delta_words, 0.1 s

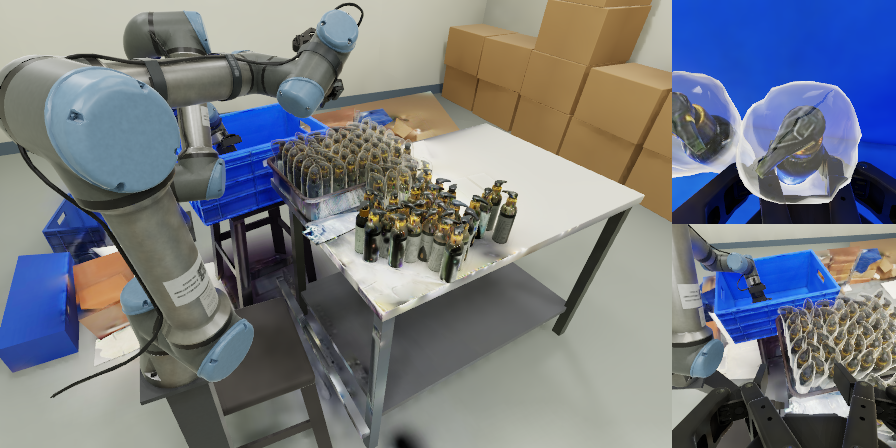R -73 352 986, -26 69 68, 94 0 35, 70. L -375 812 1392, 48 71 -52, -74 0 -68, 41. Camera 761, 0 59 80, 100 0 0

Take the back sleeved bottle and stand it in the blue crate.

R right 0 close 1 L down 2 near 1 open 24
